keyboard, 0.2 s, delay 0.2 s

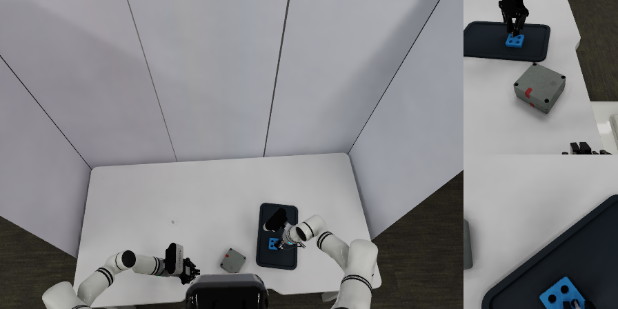R 185 1366 366, -16 98 14, 68 0 73, 20. L -138 1317 238, 62 79 4, 6 0 -100, 6. Camera 1401, 0 87 49, 100 0 0

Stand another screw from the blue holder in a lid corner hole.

R> f1 x13 L> x6
